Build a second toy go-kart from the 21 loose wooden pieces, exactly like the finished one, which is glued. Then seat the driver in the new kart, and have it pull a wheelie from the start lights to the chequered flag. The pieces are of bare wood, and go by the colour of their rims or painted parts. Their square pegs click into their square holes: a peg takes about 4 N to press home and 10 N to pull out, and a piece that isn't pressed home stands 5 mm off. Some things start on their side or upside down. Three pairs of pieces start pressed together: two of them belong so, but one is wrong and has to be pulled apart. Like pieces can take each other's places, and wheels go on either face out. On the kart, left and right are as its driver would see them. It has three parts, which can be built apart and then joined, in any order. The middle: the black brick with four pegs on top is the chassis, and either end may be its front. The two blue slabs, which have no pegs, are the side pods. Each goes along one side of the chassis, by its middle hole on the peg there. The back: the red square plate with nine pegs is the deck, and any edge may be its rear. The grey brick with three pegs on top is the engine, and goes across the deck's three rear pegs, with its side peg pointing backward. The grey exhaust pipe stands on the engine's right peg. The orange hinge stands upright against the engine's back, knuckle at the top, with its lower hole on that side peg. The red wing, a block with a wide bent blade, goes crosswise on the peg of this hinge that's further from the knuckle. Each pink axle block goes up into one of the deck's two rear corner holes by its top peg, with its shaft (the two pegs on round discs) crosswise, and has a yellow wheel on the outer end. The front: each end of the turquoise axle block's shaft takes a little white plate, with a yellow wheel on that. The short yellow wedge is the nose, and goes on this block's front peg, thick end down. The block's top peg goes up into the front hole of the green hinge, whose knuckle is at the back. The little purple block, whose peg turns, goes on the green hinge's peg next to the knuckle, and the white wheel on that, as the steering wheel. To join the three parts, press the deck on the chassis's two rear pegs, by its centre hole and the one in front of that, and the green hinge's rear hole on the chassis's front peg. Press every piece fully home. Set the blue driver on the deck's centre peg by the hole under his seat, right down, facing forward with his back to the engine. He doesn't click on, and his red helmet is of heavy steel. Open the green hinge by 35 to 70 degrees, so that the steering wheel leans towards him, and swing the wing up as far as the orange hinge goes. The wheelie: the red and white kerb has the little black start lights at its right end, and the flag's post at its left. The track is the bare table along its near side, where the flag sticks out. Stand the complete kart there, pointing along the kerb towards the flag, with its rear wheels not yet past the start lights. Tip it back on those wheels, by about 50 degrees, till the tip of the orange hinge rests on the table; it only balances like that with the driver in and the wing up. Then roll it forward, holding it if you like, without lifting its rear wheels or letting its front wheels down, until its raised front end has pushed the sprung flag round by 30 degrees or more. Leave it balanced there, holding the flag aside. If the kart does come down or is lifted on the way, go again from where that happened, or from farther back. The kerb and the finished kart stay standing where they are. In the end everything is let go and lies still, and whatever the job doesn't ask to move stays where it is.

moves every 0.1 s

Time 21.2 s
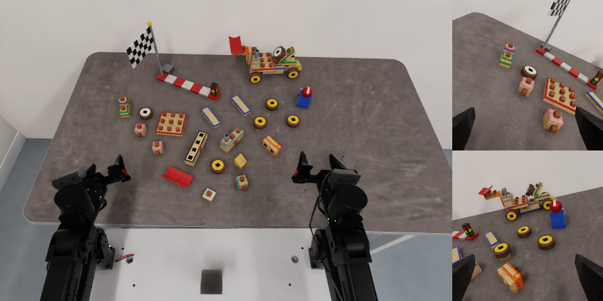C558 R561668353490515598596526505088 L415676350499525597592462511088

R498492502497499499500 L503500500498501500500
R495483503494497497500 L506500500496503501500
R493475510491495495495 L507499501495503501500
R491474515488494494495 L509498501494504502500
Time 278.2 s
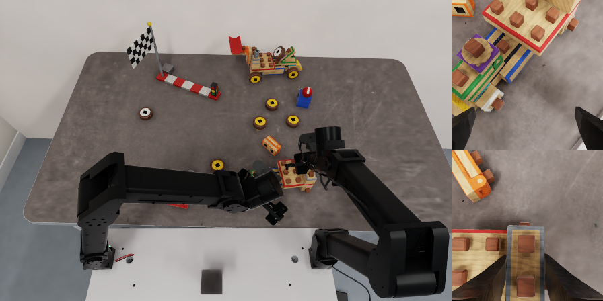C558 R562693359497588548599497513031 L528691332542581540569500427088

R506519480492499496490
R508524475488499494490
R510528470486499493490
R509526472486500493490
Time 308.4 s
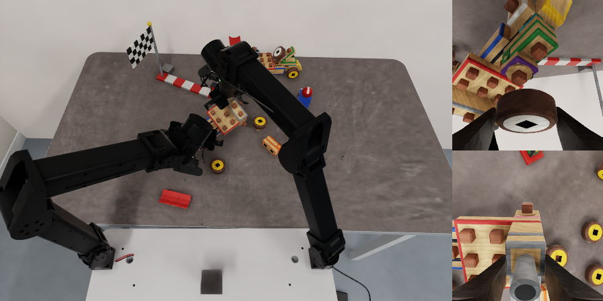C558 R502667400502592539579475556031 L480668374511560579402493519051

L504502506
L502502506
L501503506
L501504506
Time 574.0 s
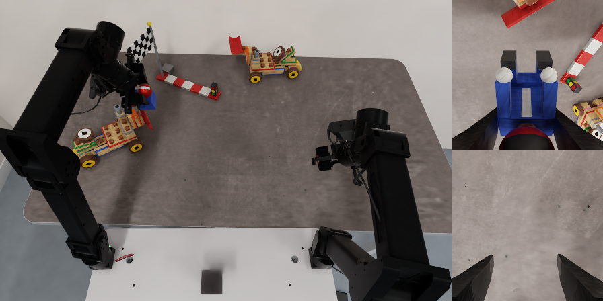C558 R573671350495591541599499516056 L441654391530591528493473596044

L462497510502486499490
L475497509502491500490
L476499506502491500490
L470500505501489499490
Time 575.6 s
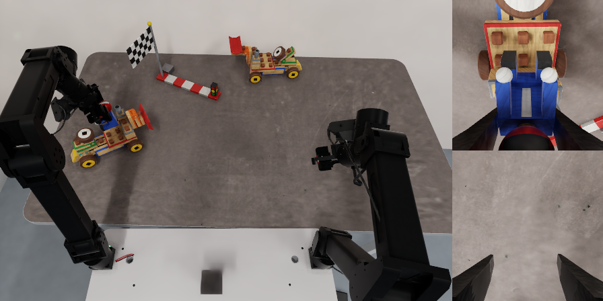C558 R573671350495591541599499516056 L408674390523596518451496587044

L498516501496500500490
L498513501
L499512501
L499512501499500501490
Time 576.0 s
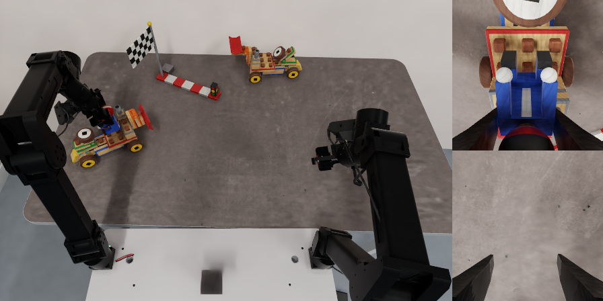C558 R573671350495591541599499516056 L408678389524596515451499587044

L498511502
L498511502499500501490
L498511501498500501490
L498510501
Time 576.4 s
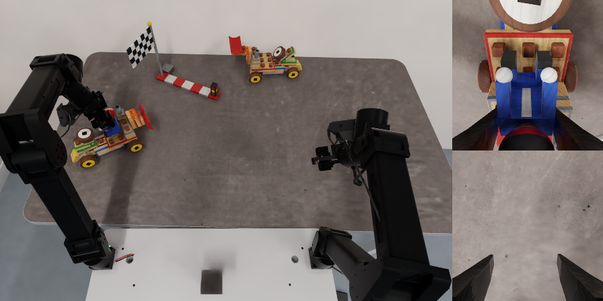C558 R573671350495591541599499516056 L408681389524596513452500587044

L498507501
L498504501
L498503501
L498503501
L498503501
L499503501
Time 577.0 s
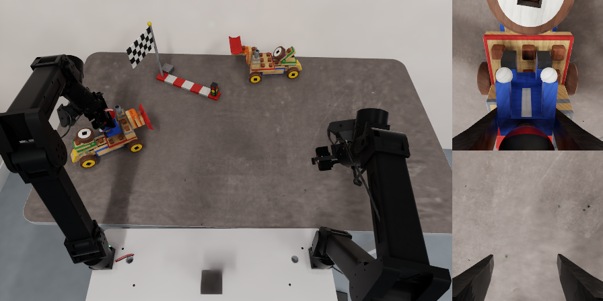C558 R573671350495591541599499516056 L408682389524596513451500587044

L499503501
L499502501
hold
hold
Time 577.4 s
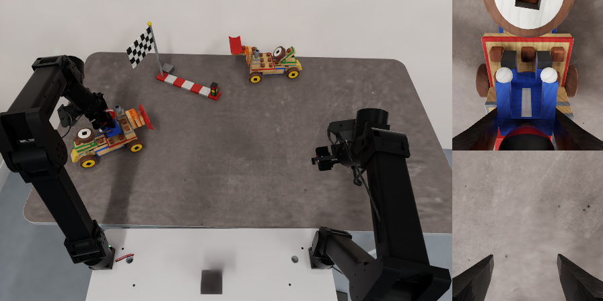C558 R573671350495591541599499516056 L408682390523597512452500587044

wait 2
L502501501
L503502503
L503502502
L502501501
hold
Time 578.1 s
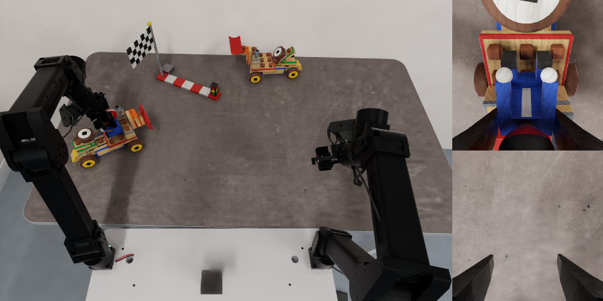C558 R573671350495591541599499516056 L409683390523597513452500588044

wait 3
L500502500
L500503500
L500503500
L500503500499500500490
L500503500
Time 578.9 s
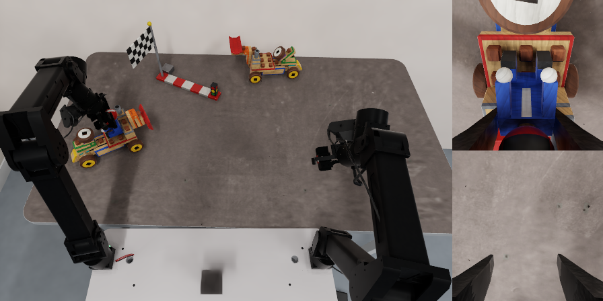C558 R573671350495591541599499516056 L408684390523597512452500587044

L500503500
L500503500499500500490
L500503500
L501503500
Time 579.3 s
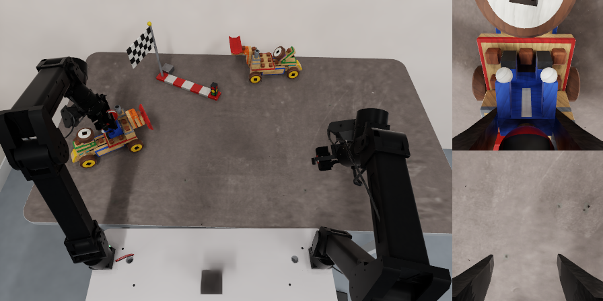C558 R573671350495591541599499516056 L408685390523597511452501587044

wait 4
L500501500
L500502499502500500490
L500503499
L500502500
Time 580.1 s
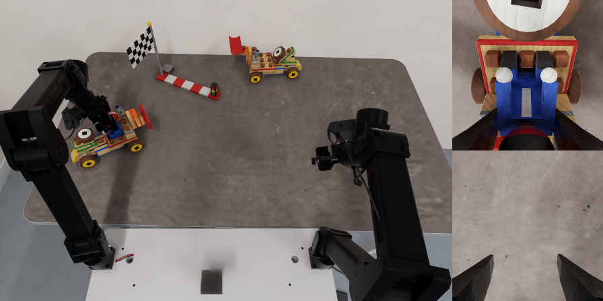C558 R573671350495591541599499516056 L409686390523597512451500587044

L500501501
L500502501
hold
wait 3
L500501501500500500514
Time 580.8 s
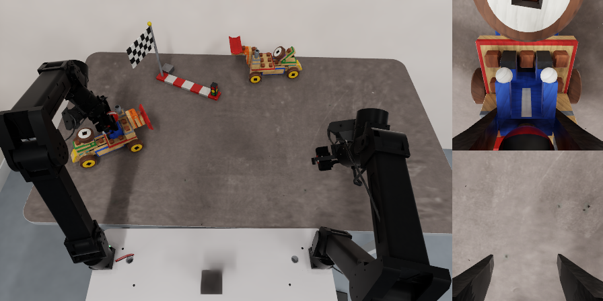C558 R573671350495591541599499516056 L409686390523597513451500587044

L500501501500500500513
L500501500500500500511
L499501497
L499501497
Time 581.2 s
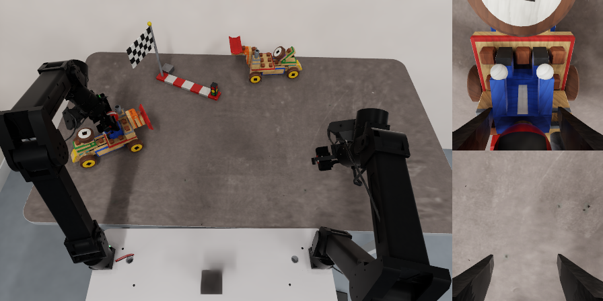C558 R573671350495591541599499516056 L409686391523596514452499587056

L499501497
L499501498
L497491498
L494481497
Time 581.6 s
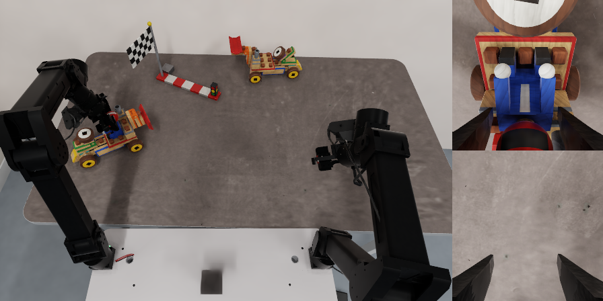C558 R573671350495591541599499516056 L408685391523596513451500587056

L483475491500501497500
L473473484499502494500
L468482481500503490500
L470492481501504487500
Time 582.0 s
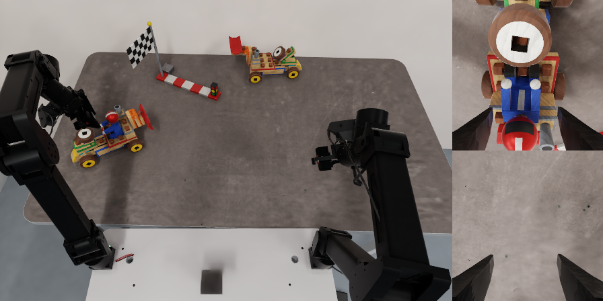C558 R573671350495591541599499516056 L398677387528595513451502587056

L474498483502504486500
L474502484505503487496
L474505484508502487500
L475506485508501488500
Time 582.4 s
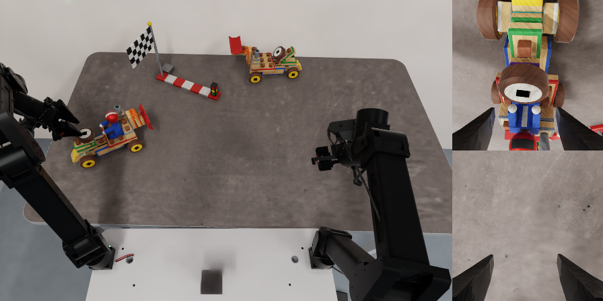C558 R573671350495591541599499516056 L385678379546587518452507588053

L479508487508501490500
L485508490508501491500
L488507492508500493500
L490505495508500495500
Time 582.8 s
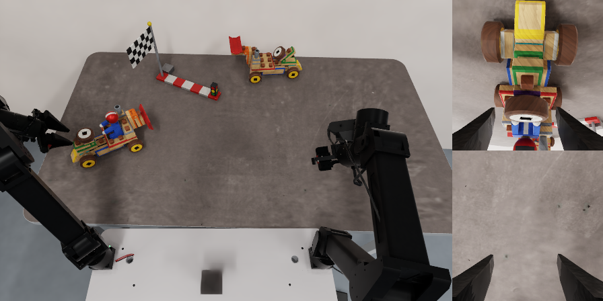C558 R573671350495591541599499516056 L378682374554580525452505588053

L492503497507500496500
L496501499504501497500
L500503501503501498500
L503505501503500498500
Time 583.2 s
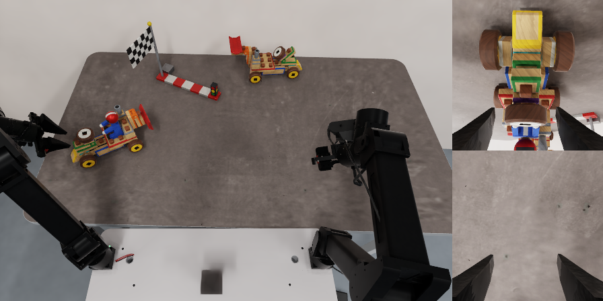C558 R573671350495591541599499516056 L376684373556578528452503588053

L503506502503500498500
L502505502504500498500
L502505503504499498500
L501504502503499499500
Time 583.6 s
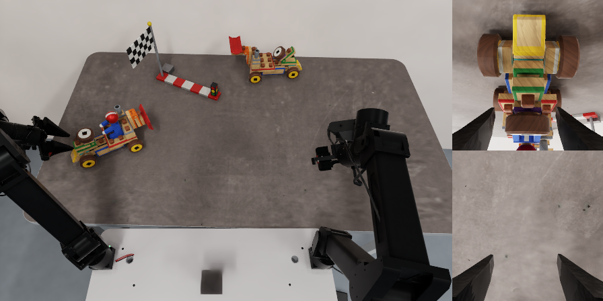C558 R573671350495591541599499516056 L377687373557576530452502588053

L501500503
L501498502
L501497502
L501497502
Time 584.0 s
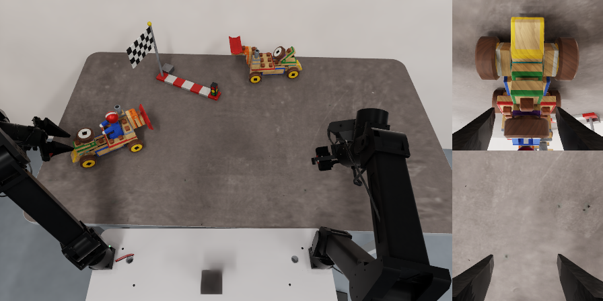C558 R573671350495591541599499516056 L377687373557576531452501587053

L501497502
L501498501
hold
hold
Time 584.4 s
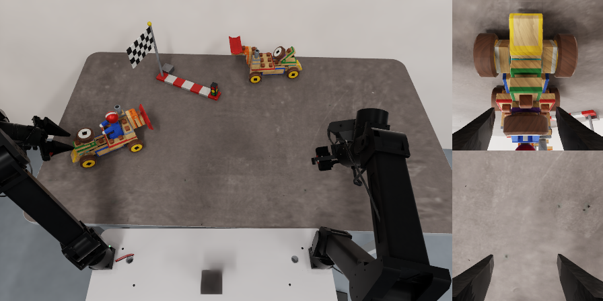C558 R573671350495591541599499516056 L377687373557575532451500587053

hold
L504504502
L507508504
L508510506499500501500
L508509506
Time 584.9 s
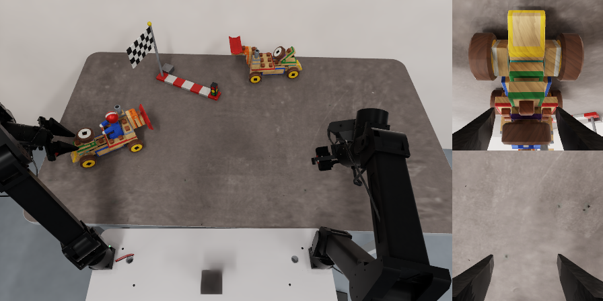C558 R573671350495591541599499516056 L380689374558576531452500588053

L506508504
L504507503
L502505502
L502505502
